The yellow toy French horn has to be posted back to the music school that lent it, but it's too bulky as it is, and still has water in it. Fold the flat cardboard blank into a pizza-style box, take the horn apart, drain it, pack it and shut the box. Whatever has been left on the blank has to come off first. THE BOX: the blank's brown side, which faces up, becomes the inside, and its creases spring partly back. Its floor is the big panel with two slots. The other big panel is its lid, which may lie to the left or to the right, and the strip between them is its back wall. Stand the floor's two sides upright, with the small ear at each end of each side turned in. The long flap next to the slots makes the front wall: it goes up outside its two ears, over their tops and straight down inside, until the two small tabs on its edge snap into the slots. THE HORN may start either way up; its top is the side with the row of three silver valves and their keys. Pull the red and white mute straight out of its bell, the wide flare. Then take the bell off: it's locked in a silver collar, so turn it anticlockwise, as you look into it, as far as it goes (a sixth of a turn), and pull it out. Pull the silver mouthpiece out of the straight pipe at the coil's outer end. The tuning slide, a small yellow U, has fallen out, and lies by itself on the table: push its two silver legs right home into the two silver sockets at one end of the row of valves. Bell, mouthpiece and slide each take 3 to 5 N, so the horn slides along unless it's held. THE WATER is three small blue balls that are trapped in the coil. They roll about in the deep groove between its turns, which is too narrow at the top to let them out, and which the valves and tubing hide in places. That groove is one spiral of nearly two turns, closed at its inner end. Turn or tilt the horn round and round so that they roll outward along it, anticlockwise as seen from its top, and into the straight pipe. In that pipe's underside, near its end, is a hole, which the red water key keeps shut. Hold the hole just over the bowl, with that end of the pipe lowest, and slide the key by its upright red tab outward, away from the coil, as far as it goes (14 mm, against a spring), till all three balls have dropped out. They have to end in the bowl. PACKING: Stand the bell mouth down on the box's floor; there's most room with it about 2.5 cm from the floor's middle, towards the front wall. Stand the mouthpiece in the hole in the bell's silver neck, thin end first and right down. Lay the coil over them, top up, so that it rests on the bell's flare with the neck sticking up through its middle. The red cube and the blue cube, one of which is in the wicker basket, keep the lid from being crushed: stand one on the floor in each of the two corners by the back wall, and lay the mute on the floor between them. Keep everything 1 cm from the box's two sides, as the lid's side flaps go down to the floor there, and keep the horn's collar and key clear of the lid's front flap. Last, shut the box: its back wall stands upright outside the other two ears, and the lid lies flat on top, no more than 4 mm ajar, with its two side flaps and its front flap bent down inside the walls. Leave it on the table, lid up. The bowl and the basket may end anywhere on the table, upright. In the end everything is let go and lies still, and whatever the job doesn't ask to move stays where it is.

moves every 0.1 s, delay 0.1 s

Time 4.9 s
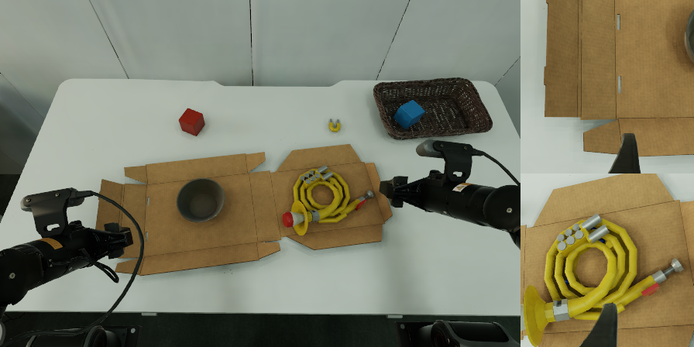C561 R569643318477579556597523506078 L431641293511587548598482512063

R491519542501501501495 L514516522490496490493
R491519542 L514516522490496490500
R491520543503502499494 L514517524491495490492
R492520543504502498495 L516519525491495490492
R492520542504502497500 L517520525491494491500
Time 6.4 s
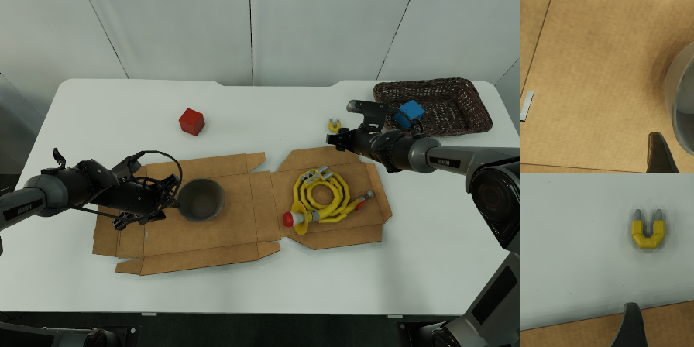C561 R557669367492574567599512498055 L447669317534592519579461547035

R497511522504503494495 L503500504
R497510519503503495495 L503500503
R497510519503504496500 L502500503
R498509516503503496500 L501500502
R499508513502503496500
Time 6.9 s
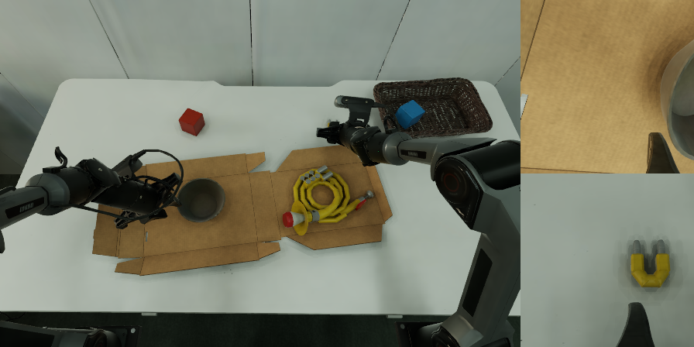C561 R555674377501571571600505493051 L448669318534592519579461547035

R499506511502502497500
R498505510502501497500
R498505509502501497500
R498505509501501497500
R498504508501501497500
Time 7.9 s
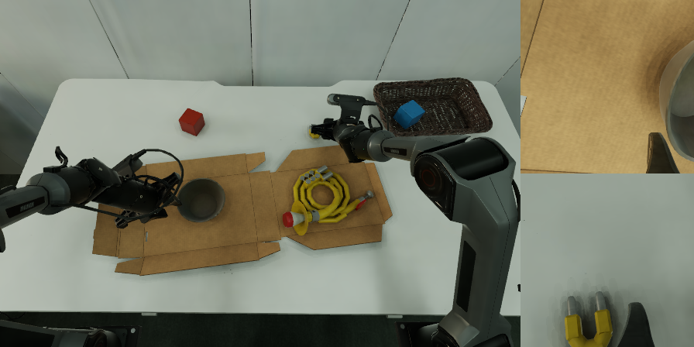C561 R554677383508568573599501489051 L448669319534592519579461547035

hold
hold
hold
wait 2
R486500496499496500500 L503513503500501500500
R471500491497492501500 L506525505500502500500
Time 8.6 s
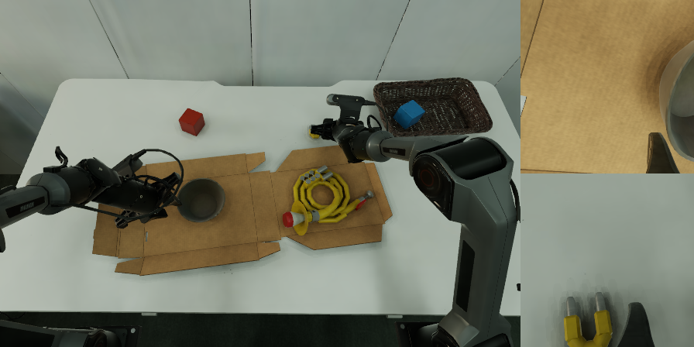C561 R554677383508568573599500489051 L448669319534592519579461547035

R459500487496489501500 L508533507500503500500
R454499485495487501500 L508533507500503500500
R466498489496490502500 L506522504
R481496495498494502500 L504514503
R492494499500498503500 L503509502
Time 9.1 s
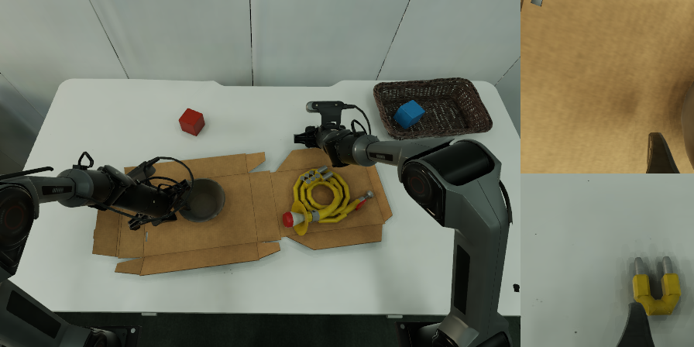C561 R541679378500572570600498502051 L451681321535592517581461544035

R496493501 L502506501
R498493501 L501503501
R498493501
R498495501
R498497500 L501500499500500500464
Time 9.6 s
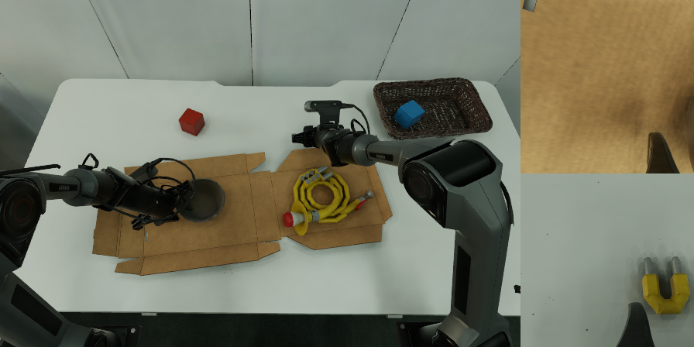C561 R540678378498571570600499503051 L451683321535592518581461544035

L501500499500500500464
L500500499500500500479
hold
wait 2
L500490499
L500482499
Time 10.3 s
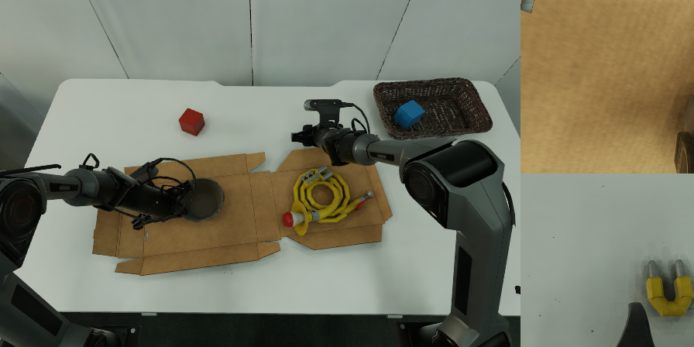C561 R539677378497571570600500504051 L452683322535592518581461544004

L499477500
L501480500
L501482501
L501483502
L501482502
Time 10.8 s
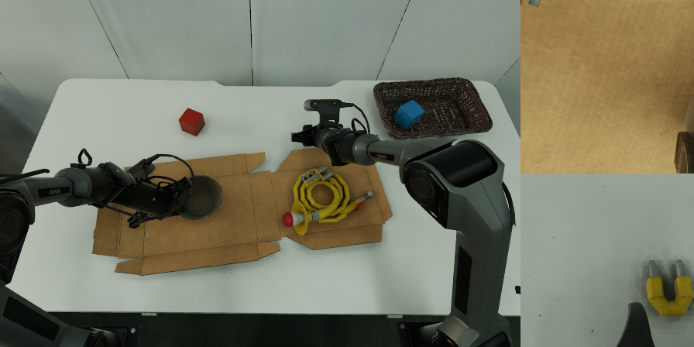C561 R539677378497571570600500504051 L451678321534592517581462545004

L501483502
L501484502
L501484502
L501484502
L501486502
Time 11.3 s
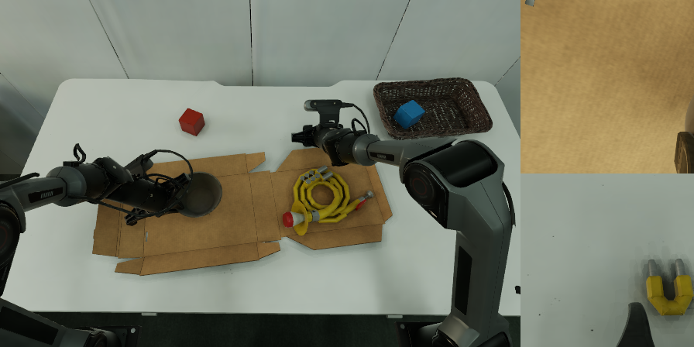C561 R539677378497571570600500504051 L451674321534592517581462545004

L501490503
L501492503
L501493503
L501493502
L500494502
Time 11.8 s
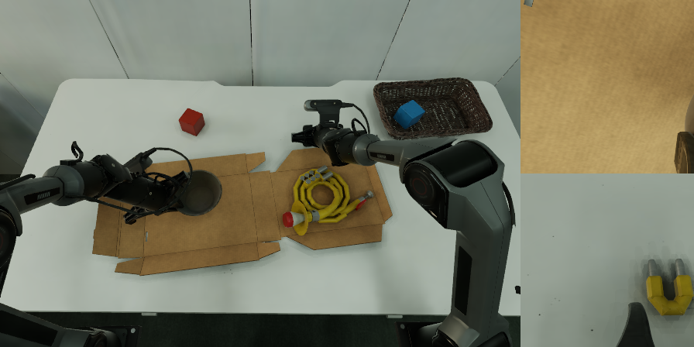C561 R539677378497571570600500504051 L451672321534592517581462545004

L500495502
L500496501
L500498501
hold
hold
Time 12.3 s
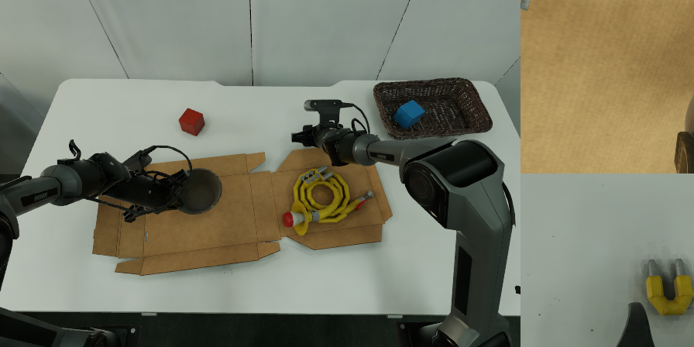C561 R539677378497571570600500504051 L451670321535592518581461544004

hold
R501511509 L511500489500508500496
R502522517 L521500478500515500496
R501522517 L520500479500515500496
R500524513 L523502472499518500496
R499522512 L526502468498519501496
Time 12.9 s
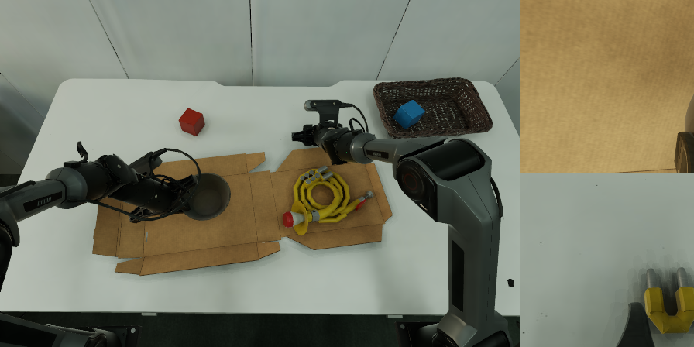C561 R540681382498571570600500503051 L456669319536592516585460535004

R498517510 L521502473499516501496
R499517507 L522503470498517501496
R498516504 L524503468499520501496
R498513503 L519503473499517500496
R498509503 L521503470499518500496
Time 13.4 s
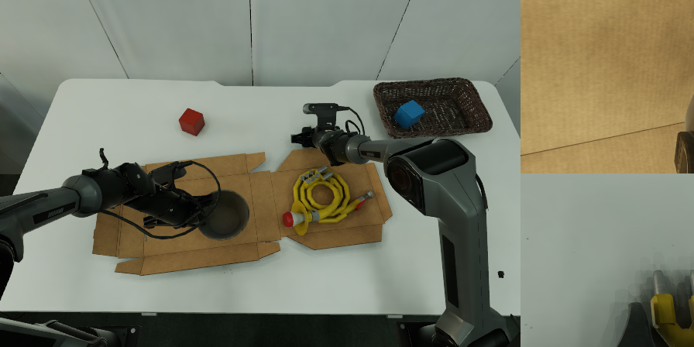C561 R540688384497571570600500503051 L467669309539592506591461513004

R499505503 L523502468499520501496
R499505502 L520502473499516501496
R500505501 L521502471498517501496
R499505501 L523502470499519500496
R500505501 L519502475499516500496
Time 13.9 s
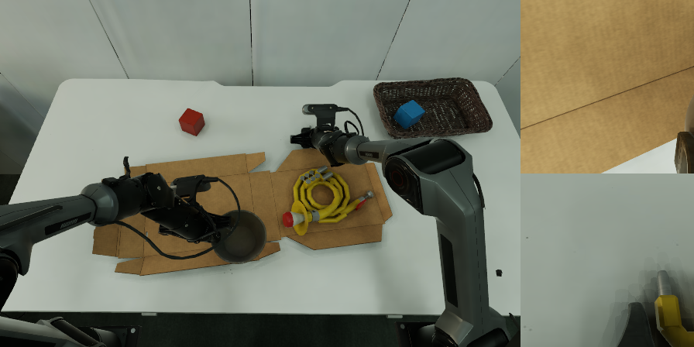C561 R540688385497571570600500504051 L476669299539592497592461492004

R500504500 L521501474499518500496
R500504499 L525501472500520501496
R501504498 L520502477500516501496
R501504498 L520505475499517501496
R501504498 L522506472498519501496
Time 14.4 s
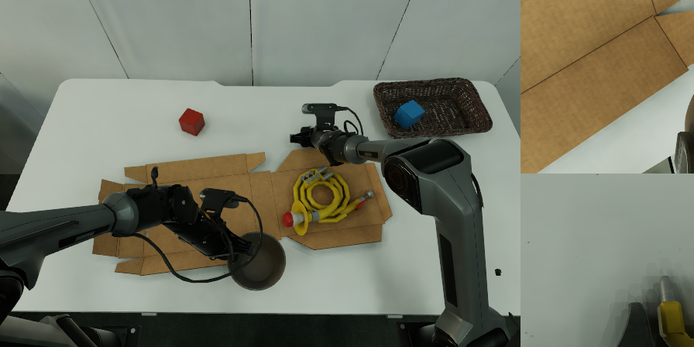C561 R539688386497571571600501504051 L485668290538592489587460471004

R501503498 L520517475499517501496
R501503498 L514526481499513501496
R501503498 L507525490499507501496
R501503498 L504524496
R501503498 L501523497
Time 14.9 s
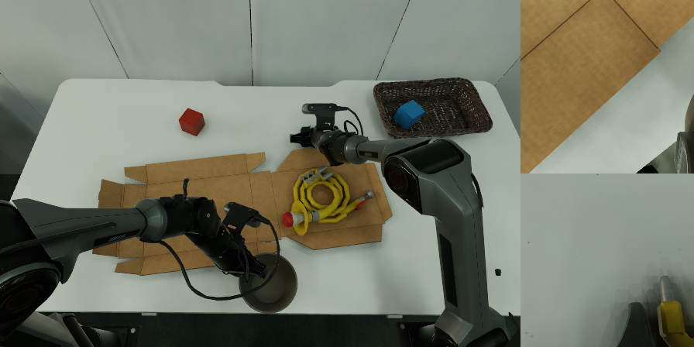C561 R539688386497571571600501504051 L492673283534592481580461455004

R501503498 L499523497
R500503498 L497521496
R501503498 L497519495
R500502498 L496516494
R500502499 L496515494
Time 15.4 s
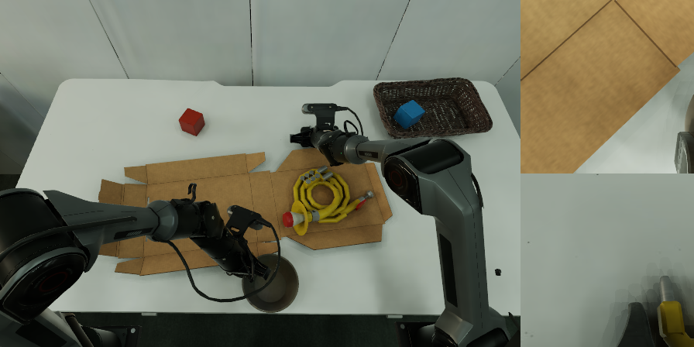C561 R539688386497571571600501504050 L493679284535592482580460455004

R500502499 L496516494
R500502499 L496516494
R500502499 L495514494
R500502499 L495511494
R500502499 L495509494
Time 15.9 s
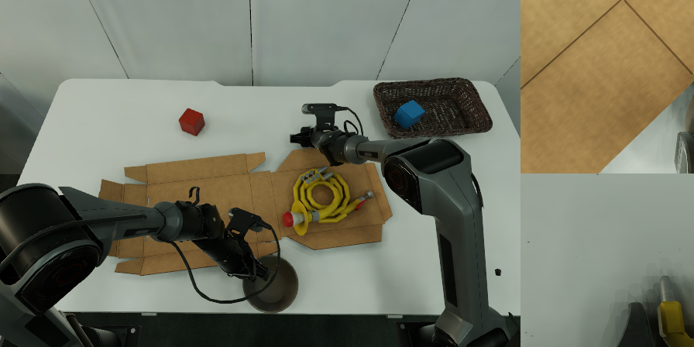C561 R539688386497571571600500504050 L493682284536592482580460455004

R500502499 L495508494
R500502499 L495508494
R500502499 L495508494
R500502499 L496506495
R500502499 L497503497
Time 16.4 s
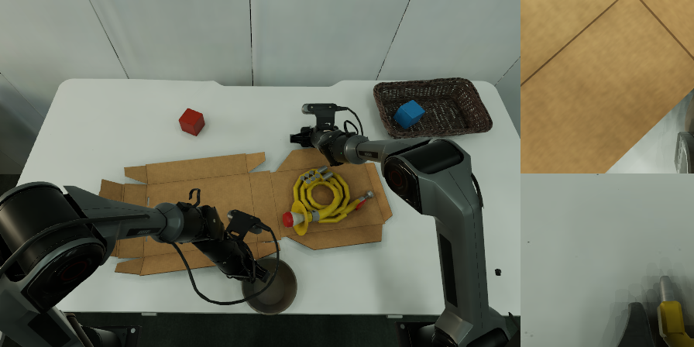C561 R539688386497571571600500504050 L493683283535592481580460455004

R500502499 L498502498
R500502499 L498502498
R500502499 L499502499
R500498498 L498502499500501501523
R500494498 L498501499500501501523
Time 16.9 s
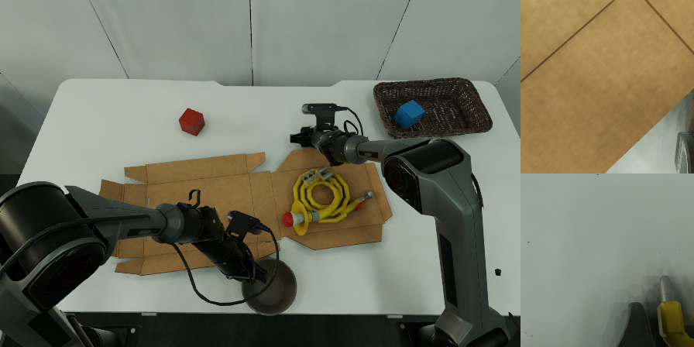C561 R539688386497571571600500504050 L493683283535592481580460455007

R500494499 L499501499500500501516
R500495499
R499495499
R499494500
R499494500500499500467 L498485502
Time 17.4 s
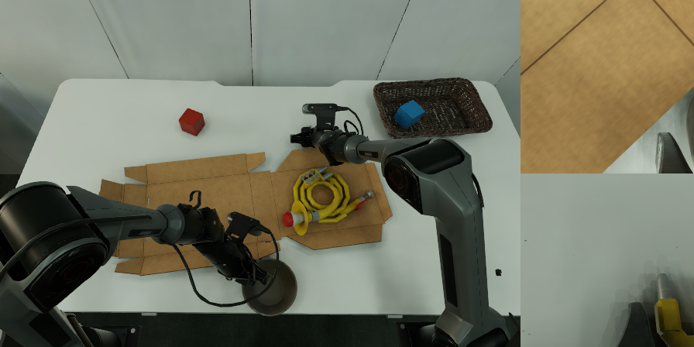C561 R540688385498571570600500503050 L492684282534592480580461455026

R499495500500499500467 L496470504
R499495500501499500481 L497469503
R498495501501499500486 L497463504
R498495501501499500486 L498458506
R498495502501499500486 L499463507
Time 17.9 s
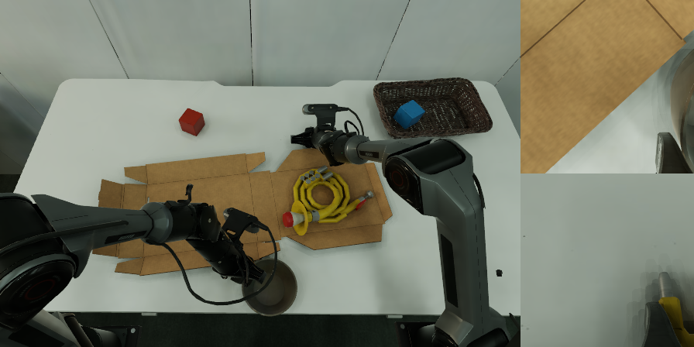C561 R540688385498572570600500503032 L490675281532592480580462455026

R499496502 L500476506
R498496502 L501488504
R499482498 L502492504
R499472495 L503492504
R499465495 L503492504
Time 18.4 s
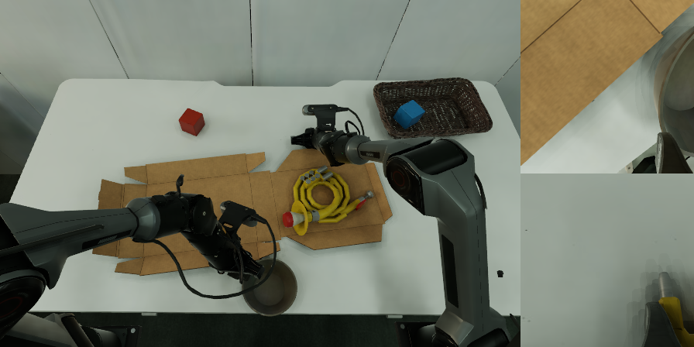C561 R540687383497572569600499505032 L490670282532592479581462455026

R499470500503501501490 L503492504
R498474500503500501490 L503493504
R497477499 L502496503
R497478499 L501498501
R496478500
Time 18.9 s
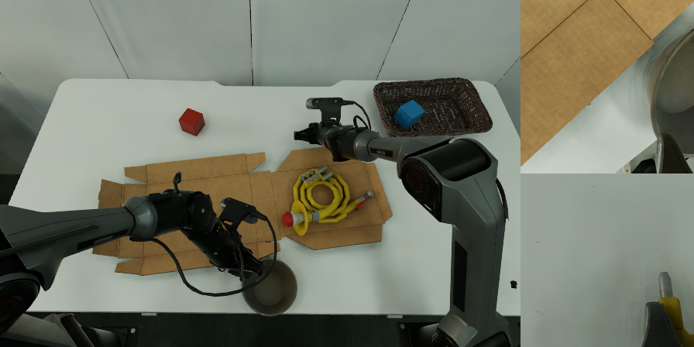C561 R541679381498572569600499505032 L490668283534592480580461455026

R497481500
R497482500
R497483500
R497483501
R497483501
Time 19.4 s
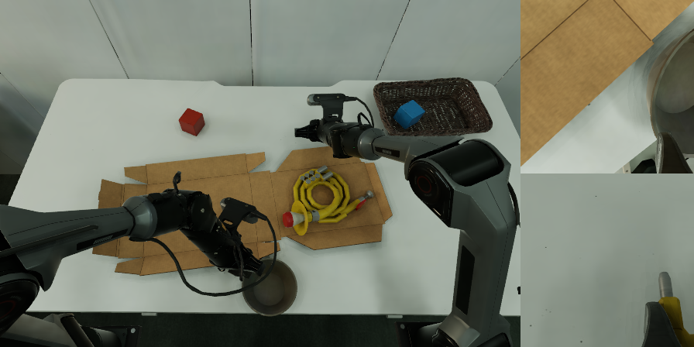C561 R541675380497572569600499505032 L490668283534592480580461455026

R497486502
R498489502
R498491503
R498491503
R498491503503501501490
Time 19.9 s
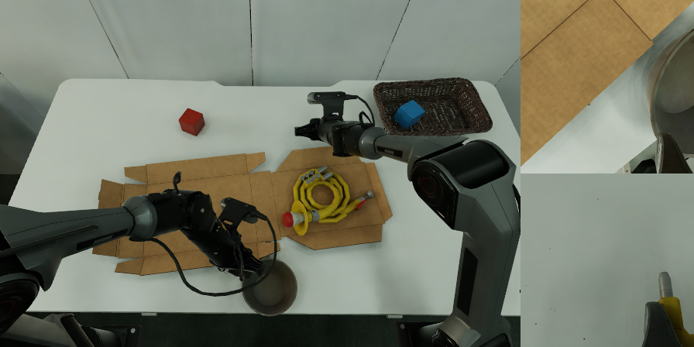C561 R541673380497572569600500505032 L490668283534592480580461455026

R498491504503501501490
R499492503
R500495502
R500496502
R501498502
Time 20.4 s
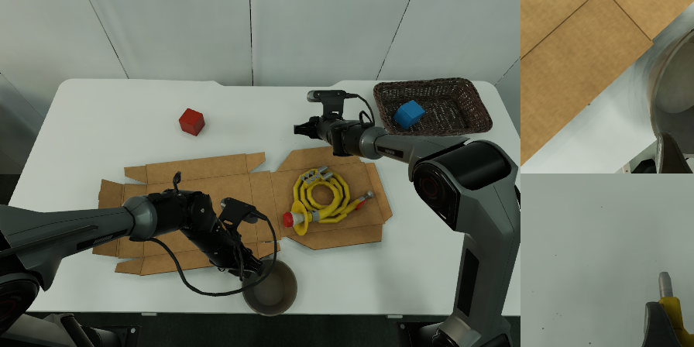C561 R540671380496571570600501505032 L490668283534592480580461455026

R501499502
R501499502
hold
hold
hold
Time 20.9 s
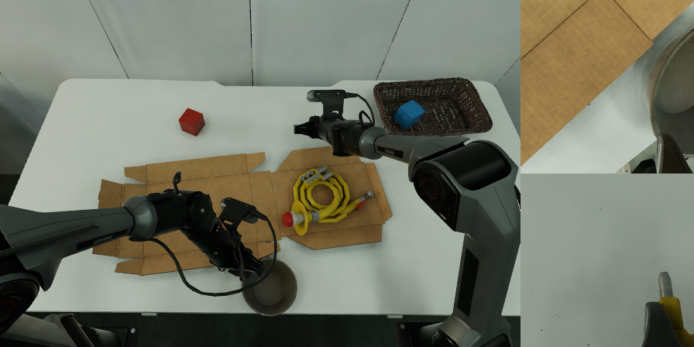C561 R540671380497570571600500504032 L490668283534592480580461455026

hold
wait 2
R504494489499495500490 L508499513504502499500
R508487479499490499490 L516499526508504498500
R510483470498486500490 L523499536511506498500
R506489477498489501490 L516502526508505500500
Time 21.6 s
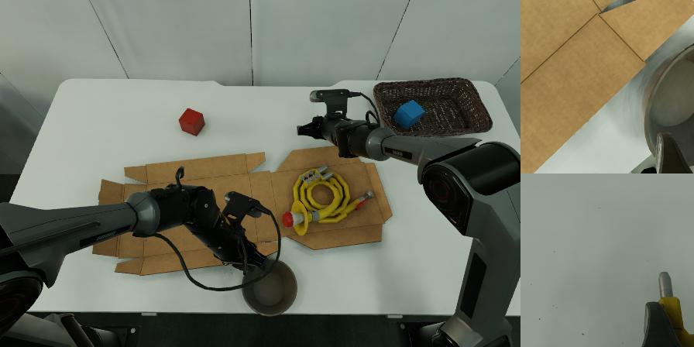C561 R542667377494570571600498509032 L493667287535592484579462452026

R506489475498488501490 L516503527509506500500
R507487470498486500490 L518504531510506500500
R510484464497484500490 L524504537512507499500
R507489474498488501490 L518504527509506499500
R507488472497488500490 L519504526510506499500
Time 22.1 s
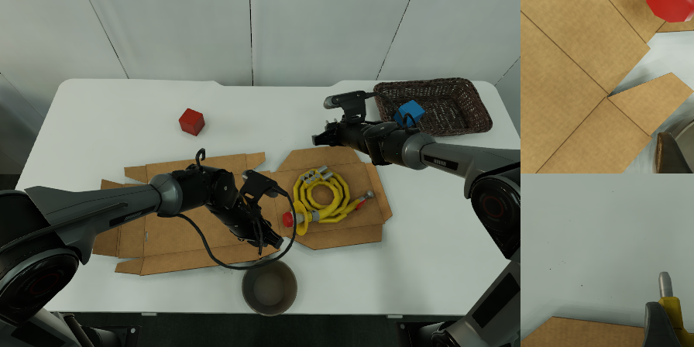C561 R546660368483571569597498526032 L500666300535593493575467442026

R508486468497486499490 L521504529511507500500
R510483461497484498490 L525503536513508500500
R506489471497488499490 L519503526510506500500
R507490470497489498490 L519503526510506499500
R508488466497488497490 L522504529511507499500
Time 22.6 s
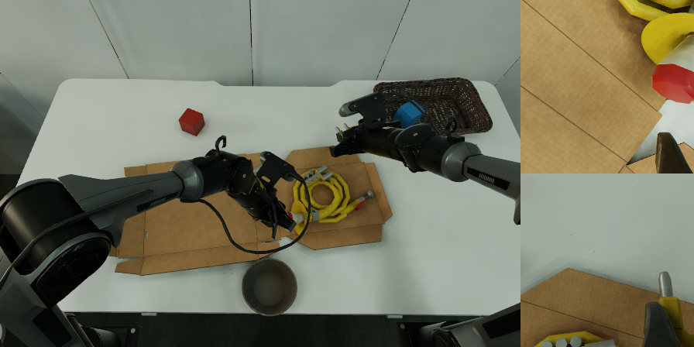C561 R550652358473571564591497542032 L508666312536593503570475433026

R512484460497487495490 L527503535513508499500
R508490470497490497490 L520503526510506500500
R508491469496490495490 L521504526511506500500
R509489467497490493490 L523506528512507500500
R512486464497489492490 L527506532513507499500
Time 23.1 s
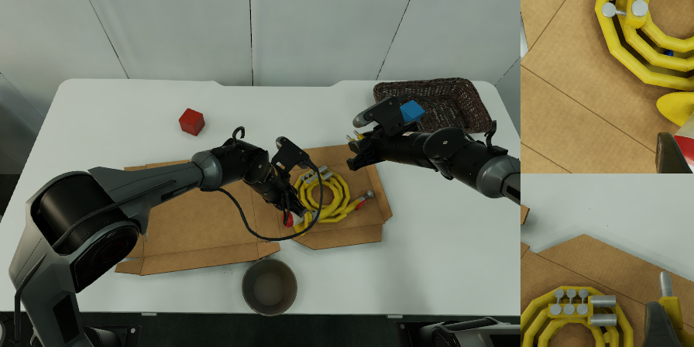C561 R554645347468573560583491555032 L515667323537592512565484426026

R509492471497491494490 L521505524510506499500
R505499481496495497490 L518507520509506499500
R501504489496498499490 L516509517508505500500
R500506492497499500490 L516510516508505500500
R500505494 L514510514507504500500
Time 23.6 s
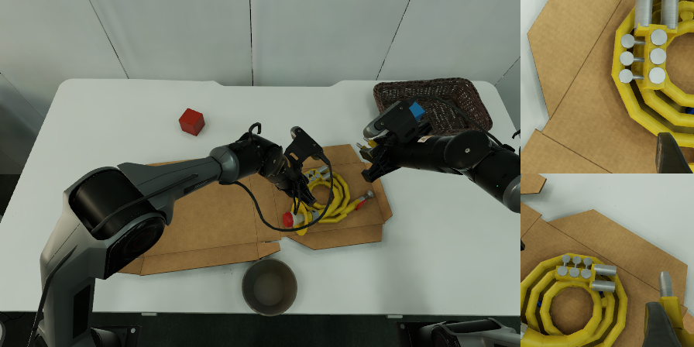C561 R556640340468576557577486562032 L522669333539590521560492420026

R499505494 L513508511506504499500
R499505494 L511507509505504499500
R499504495 L511506508505504499500
R499502497 L510506508505503499500
L510506508504503499500
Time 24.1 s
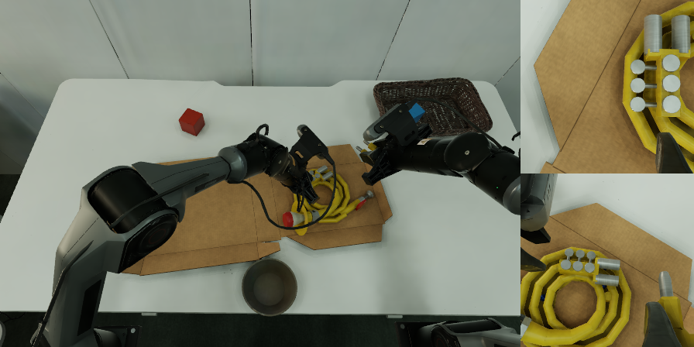C561 R556642339468577556577487562032 L525671337540588524557497418026

L510506508504503500500
L508505505503502500500
L506504503503502500500
L505503501
L505503500
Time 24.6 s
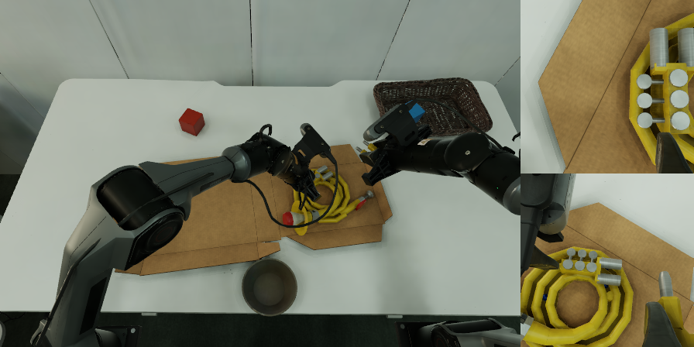C561 R556642338468577555577488562032 L526672339540588526556499417026

L504503500
L504503500
L503503500
L502502500
hold
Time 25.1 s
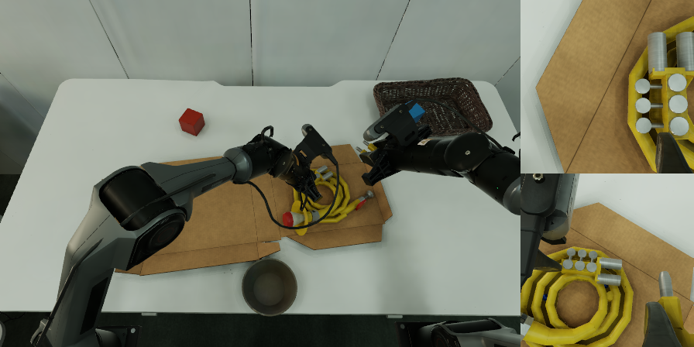C561 R556642338468577555577488562032 L527672339541587527555500417026

hold
hold
hold
L507512503
L513525507
L512526506
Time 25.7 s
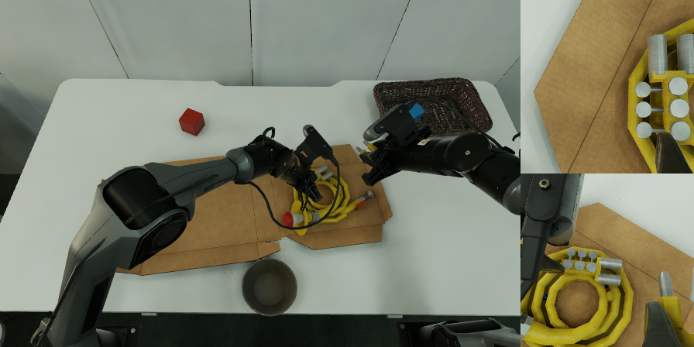C561 R556642338468577555577488562032 L528673339541587527555500416026

L508522504
L504510502
L503502502
L502498501
L501498501
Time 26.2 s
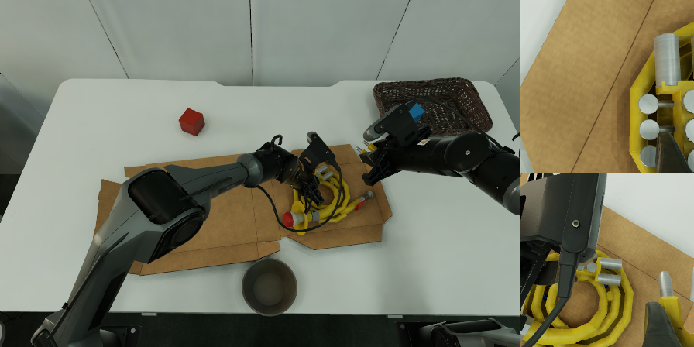C561 R556642338468577555577488562032 L531681341541587527554501416026

L500499500500500499473
L500500500500500499473
L500500500500500500486
L500500500500500500486
L500500500500500500486
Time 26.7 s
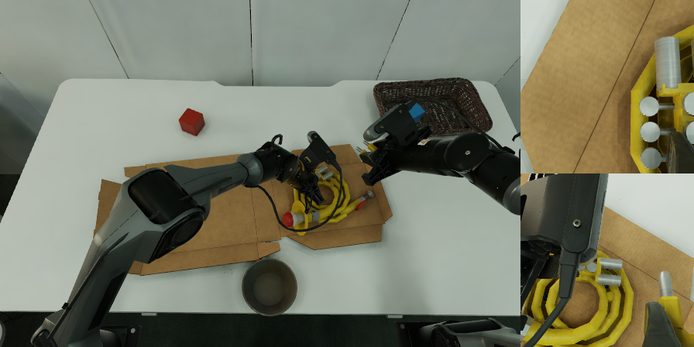C561 R556642338468577555577488562032 L531681341541587527554501416014

L497488498
L495475496
L493465495
L492455495
L496460499
L500469502502498497490
L502478504502498496490
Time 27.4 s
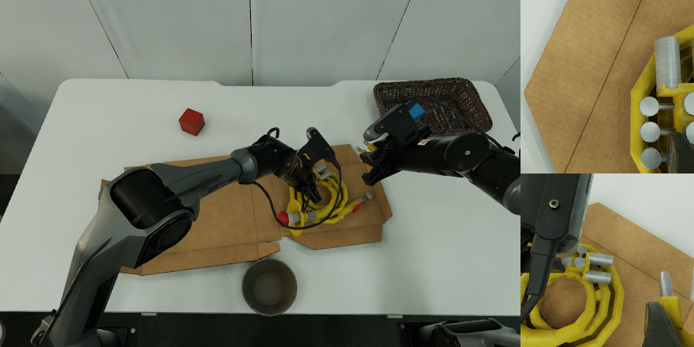C561 R556642338468577555577488562032 L528674339539589525552501415014

L502483503501498497490
L502483503501498497490
L502482504501498497490
L502484504501498497490
L502488503501498497490
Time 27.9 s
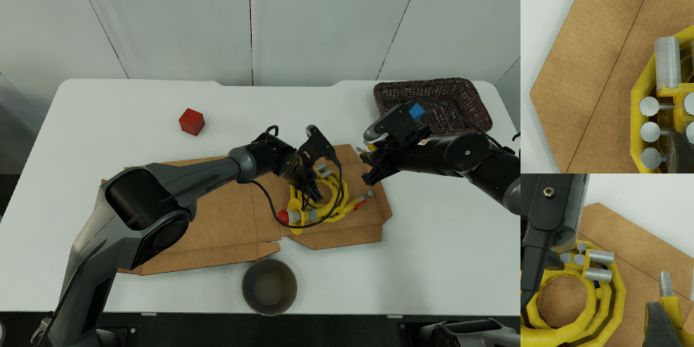C561 R556642338468577555577488562032 L528672339539588526552501415014

L502493503
L501497502
L501499502
hold
hold
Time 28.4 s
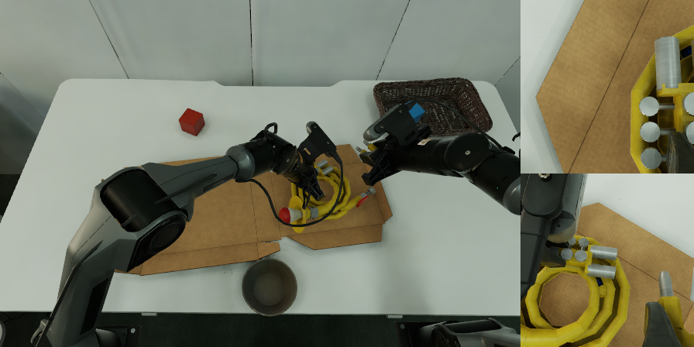C561 R556642338468577555577488562032 L529670339540588526553501415014

hold
hold
hold
hold
hold
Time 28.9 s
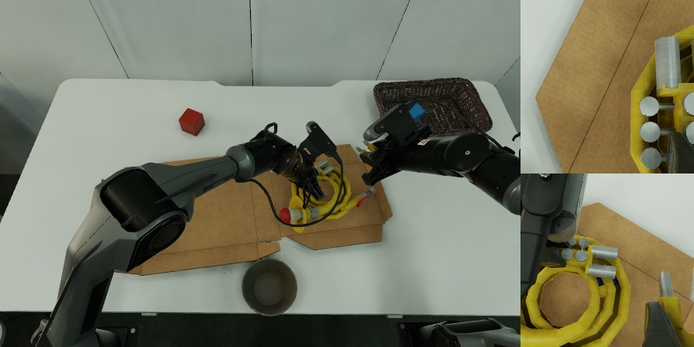C561 R556642338468577555577488562032 L529670339541587526553501415014

hold
hold
hold
hold
hold
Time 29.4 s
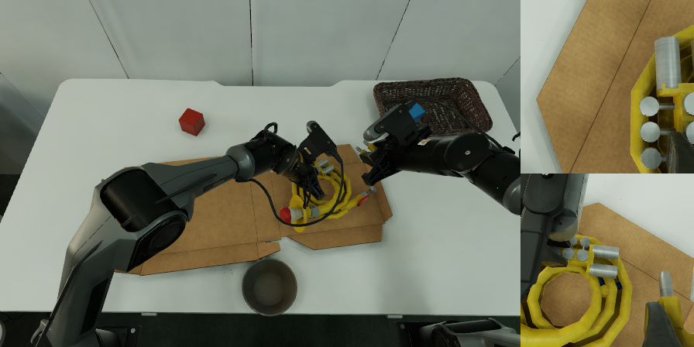C561 R556642338468577555577488562032 L529670339541587527554501416014

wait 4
R491500496499494500490 L488494493500505501490
R482500492498487500490 L476487487500510501490
R478499490498485500490 L471486484500512501490
R474498490498483500490 L467484483500514502490
R472499490498482500490 L465484480500515502490
R474499491498482500490 L467487478499514502490
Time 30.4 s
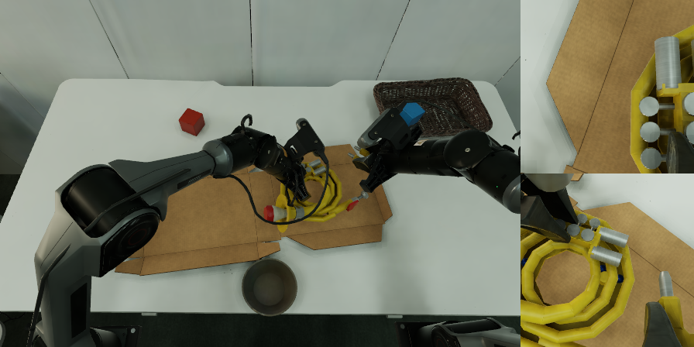C561 R551641335460578548567489573032 L521663336545586523544501410014

R473501491497482500490 L466488476498515503490
R471501490497481500490 L465488474497516503490
R473501490497483500490 L467490474497515503490
R473501489497482500490 L466489473497516503490
R472501488497481500490 L464488472497516502490
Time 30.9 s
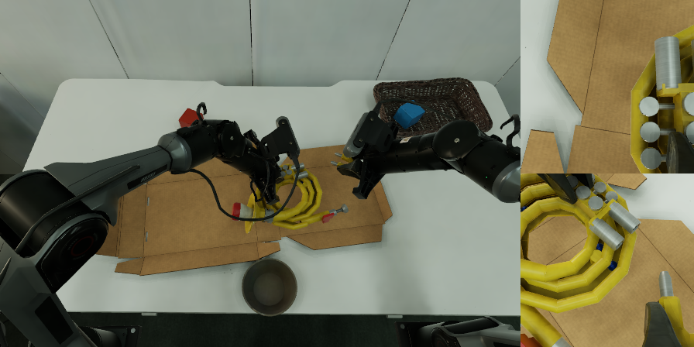C561 R541641331451579536548491587032 L509655330548586516527503404014

R474501489497482500490 L467490472496516502490
R473501489497482500490 L466490471496516502490
R472500489497481500490 L466489470495517503490
R474500489497482500490 L468491470495516503490
R473501488497481500490 L479497475495511502490
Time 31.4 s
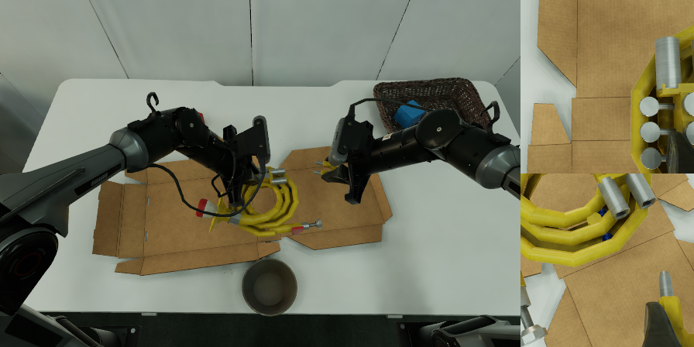C561 R531640326444580521527494596032 L496646325550586509509505401014

R473502487497481500490 L489503480494507502490
R475502488497482500490 L495507484494504502490
R479505491497487500490 L498507485494503501490
R483507494498491499490 L498507486495503501490
R486509496498494499490 L498507486495503501490
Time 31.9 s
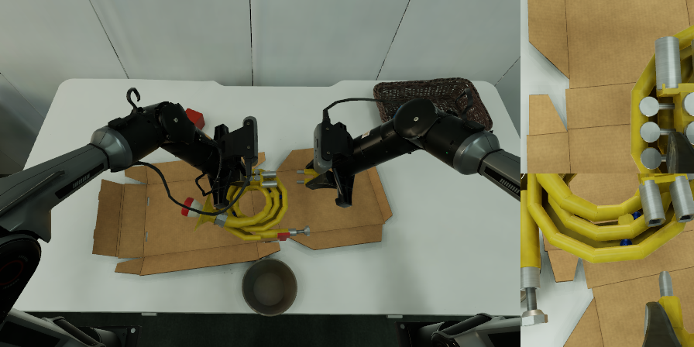C561 R522641322441581506506497600032 L492644322549587506504504400014

R488509497499495500490 L498507488495503501490
R489508498499495500490 L499504492496502501490
R489508499500496500490 L499502496
R489507500500496500490 L500502498
R489506501
